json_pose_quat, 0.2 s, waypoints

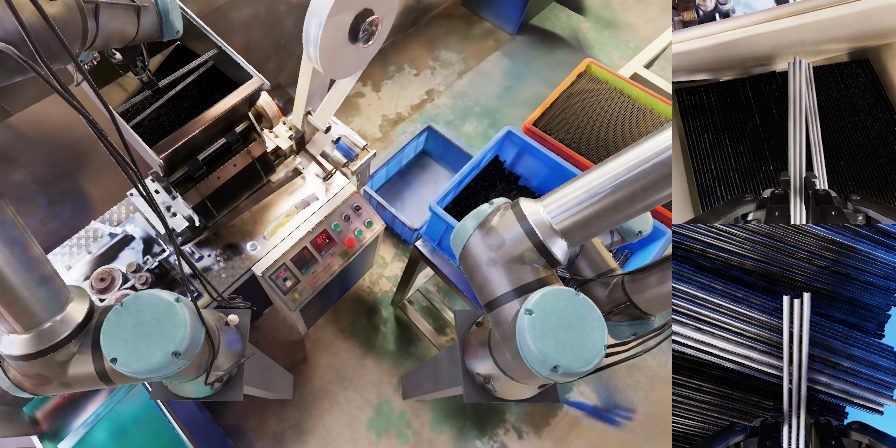R 253 -452 224, 9 19 -98, -89 45 0, 21. L 597 462 476, 7 -10 -99, 82 57 0, 13. Camera -100 17 1191, 43 2 -90, 1 -100 -2
{"right": {"position": [0.253, -0.452, 0.224], "rotation": [0.090, -0.520, 0.848, 0.055], "gripper": 0.021}, "left": {"position": [0.597, 0.462, 0.476], "rotation": [0.051, 0.465, 0.883, -0.027], "gripper": 0.013}}

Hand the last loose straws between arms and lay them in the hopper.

{"right": {"position": [0.253, -0.451, 0.224], "rotation": [0.090, -0.520, 0.847, 0.055]}, "left": {"position": [0.592, 0.459, 0.429], "rotation": [0.056, 0.409, 0.910, -0.027]}}
